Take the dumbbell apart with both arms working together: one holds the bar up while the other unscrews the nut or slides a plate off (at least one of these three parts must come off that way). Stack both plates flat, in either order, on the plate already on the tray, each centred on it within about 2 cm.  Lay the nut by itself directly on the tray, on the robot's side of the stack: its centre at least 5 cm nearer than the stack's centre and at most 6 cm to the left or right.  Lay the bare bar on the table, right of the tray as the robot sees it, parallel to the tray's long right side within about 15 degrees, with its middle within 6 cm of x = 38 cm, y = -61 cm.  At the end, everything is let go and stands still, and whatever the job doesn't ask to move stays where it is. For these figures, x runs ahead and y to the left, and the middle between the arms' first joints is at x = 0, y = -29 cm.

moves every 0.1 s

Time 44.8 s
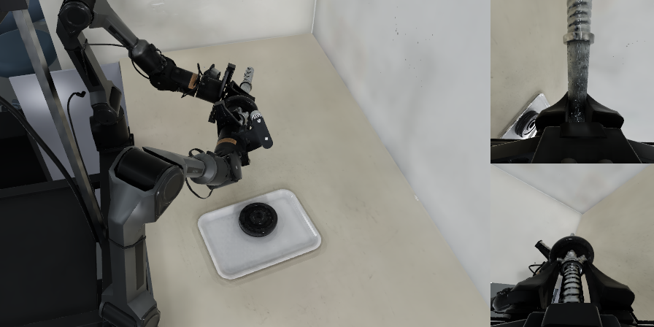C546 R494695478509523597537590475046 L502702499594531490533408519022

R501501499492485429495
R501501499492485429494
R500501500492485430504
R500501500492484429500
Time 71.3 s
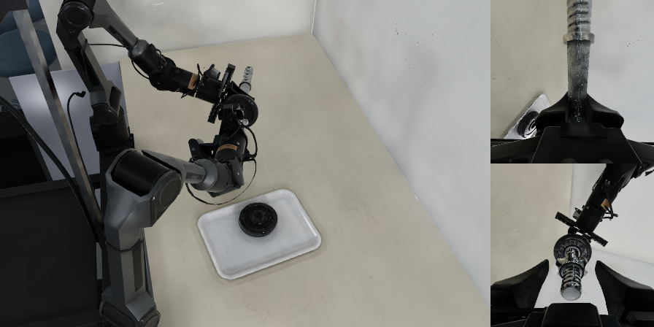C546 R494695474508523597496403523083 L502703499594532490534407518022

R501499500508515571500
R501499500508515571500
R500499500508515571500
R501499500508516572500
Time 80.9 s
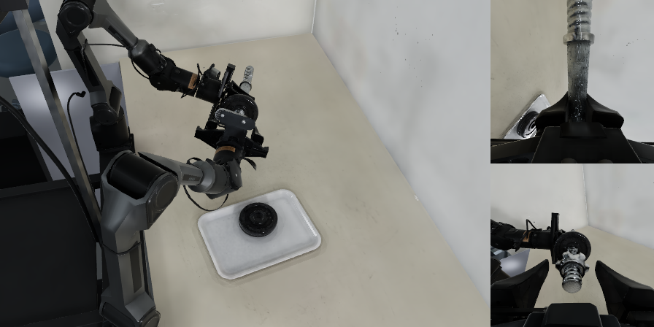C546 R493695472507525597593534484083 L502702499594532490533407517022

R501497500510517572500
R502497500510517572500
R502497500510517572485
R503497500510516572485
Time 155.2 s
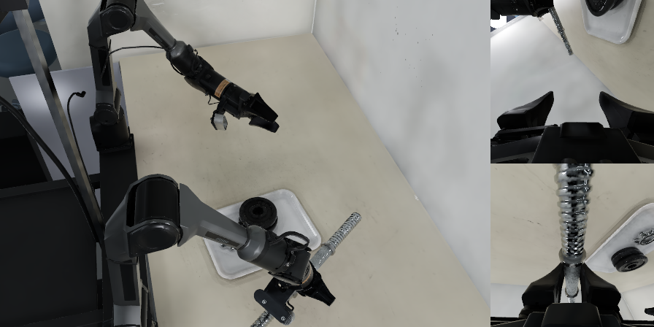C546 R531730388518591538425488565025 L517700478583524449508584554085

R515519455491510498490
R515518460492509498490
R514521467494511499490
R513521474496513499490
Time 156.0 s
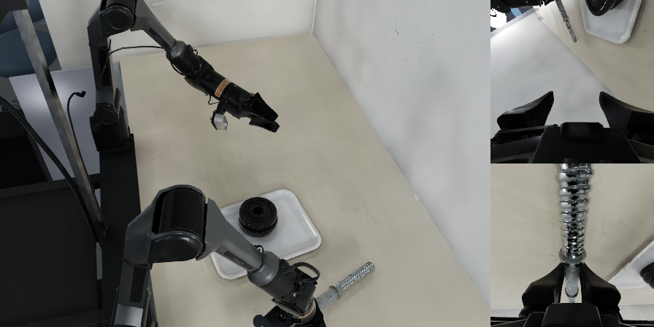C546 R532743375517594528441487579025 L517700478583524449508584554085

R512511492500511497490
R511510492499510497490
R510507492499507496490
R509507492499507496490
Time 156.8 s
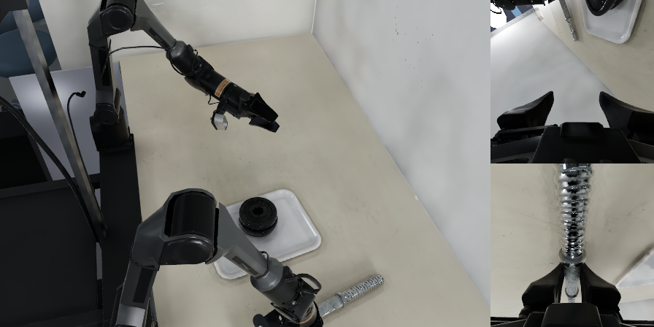C546 R533747375519594529451484586025 L517700478583524449508584554085

R506504492497503497490
R506503492497503497490
R506504492497503497490
R506504492497503497490
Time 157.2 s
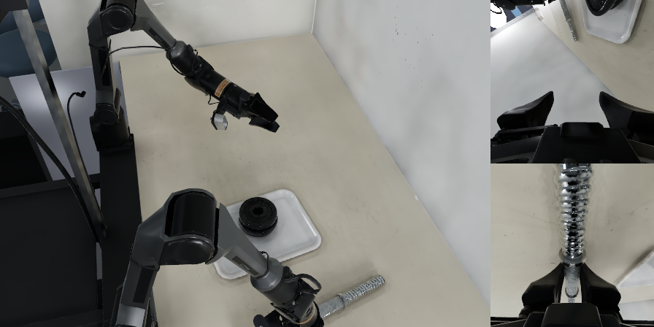C546 R534747375520594528452485586025 L517700478583524449508584554085

R505503493498502498490
R502502495
R500501497
R500501498
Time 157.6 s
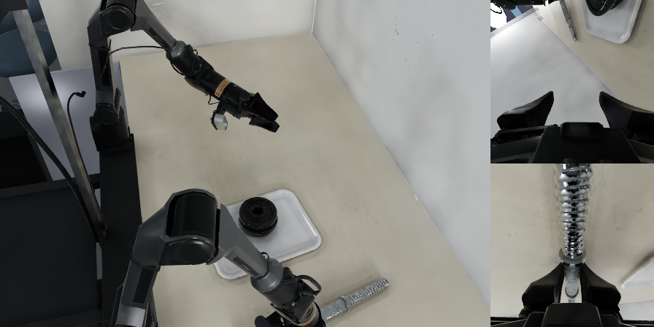C546 R535748374522594527453486587025 L517700478583524449508584554085

R500501498500500500518
R500501498500500500518
R499501499500500500514
R492507501499499503500
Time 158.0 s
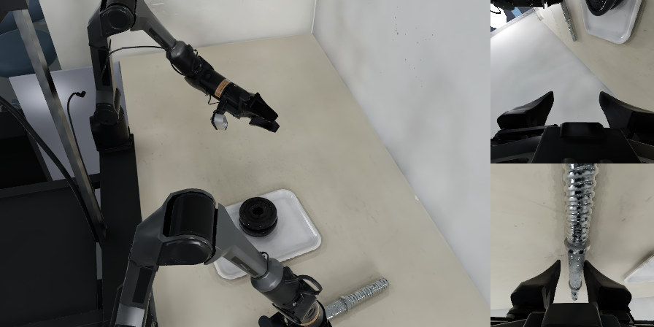C546 R538746373526593526454488588041 L517700478583524449508584554085

R490508502500498504500
R490508502500498504500
R490500501499496503500
R491492499498493501500
R491477498497489499500
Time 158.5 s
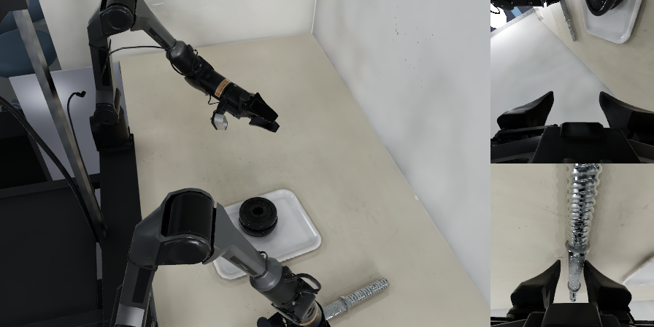C546 R536745372525593526450490586041 L517700478583524449508584554085

R491464497496485498500
R490457496496483497500
R492455494496483497500
R494462495496485497500
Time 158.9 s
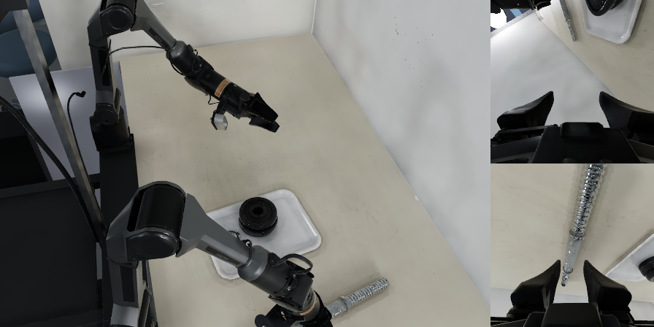C546 R534732371524593526436495577041 L517700478583524449508584554085

R495469496497488498500
R496482497498492499500
R497490498499496500500
R498495499
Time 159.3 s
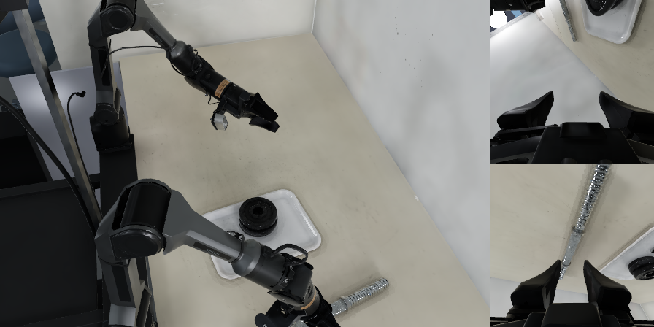C546 R533726371524594526430497572041 L517700478583524449508584554085

R500496499
R500496499
R500496499
R500497499
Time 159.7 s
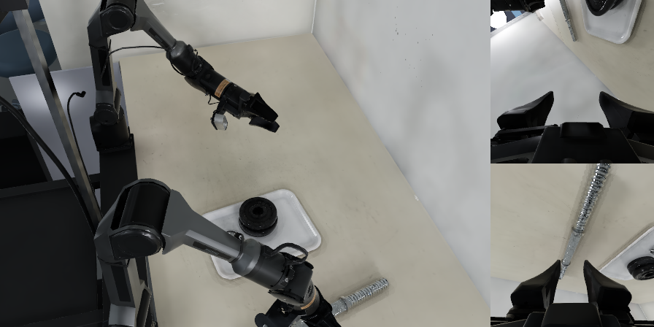C546 R533726370523594526430498571041 L517700478583524449508584554085

R500498499
hold
hold
hold
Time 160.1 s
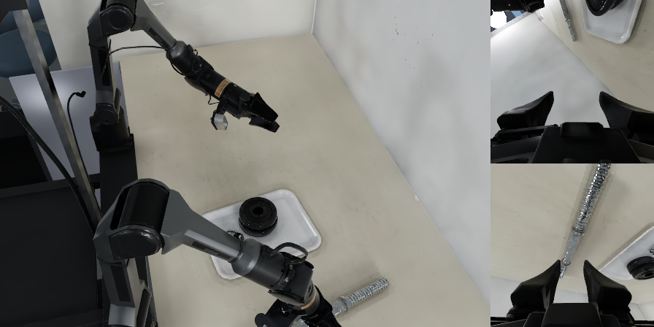C546 R533725370523594526430498571041 L517700478583524449508584554085

hold
hold
hold
hold
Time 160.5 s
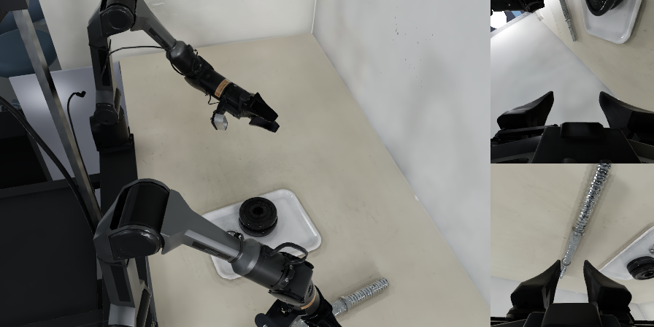C546 R533725370523594526429498571041 L517700478583524449508584554085

hold
hold
hold
hold
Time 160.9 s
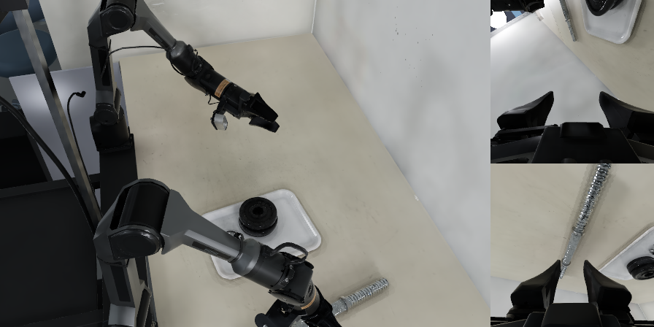C546 R533725370523594526429498571041 L517700478583524449508584554085

hold
hold
hold
hold
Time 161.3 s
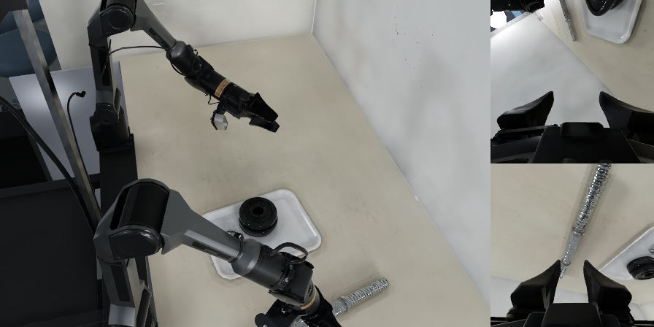C546 R533725370523594526429498571041 L517700478583524449508584554085

done
